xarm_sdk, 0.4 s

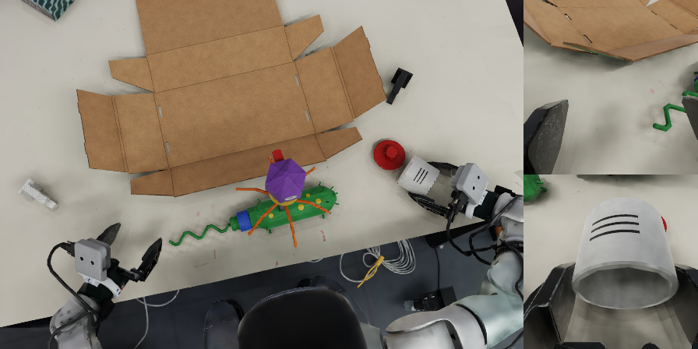R 250 -300 26, 65 66 -38, 71 -70 -1, 59. L 263 207 63, 71 -61 -34, -55 -79 28, 81. Camera 76 37 933, 27 -6 -96, -23 -97 0
right.set_servo_cartesian([249.8, -299.9, 26.4, -178.3, -68.0, 43.8])
right.set_gripper_position(622)
left.set_servo_cartesian([262.7, 207.0, 63.3, 140.7, -64.2, 1.6])
left.set_gripper_position(850)

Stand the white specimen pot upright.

right.set_servo_cartesian([259.4, -310.0, 68.9, -190.7, -57.7, 61.9])
right.set_gripper_position(191)
left.set_servo_cartesian([262.7, 206.9, 63.4, 140.7, -64.2, 1.6])
